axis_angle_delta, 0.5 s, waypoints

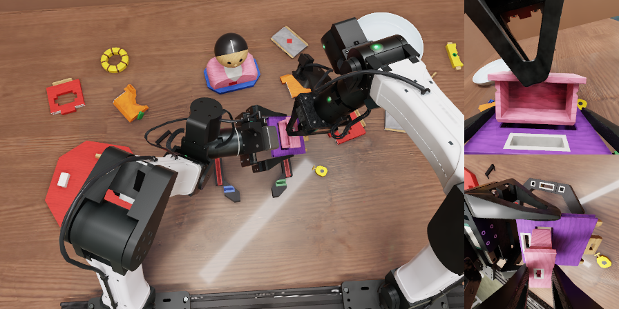R 313 -74 156, -5 48 -88, 22 -85 -48, 23. L 320 -56 110, 14 -97 -21, -96 -8 -26, 80. Camera 30 52 850, 33 0 -94, -6 -100 -2

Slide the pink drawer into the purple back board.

right position: 0.0 0.3 -0.7; rotation: 0.02 0.87 0.50 1.0; gripper: 0.0
left position: 0.0 0.0 0.0; rotation: 0.42 0.91 -0.02 0.1; gripper: 4.0
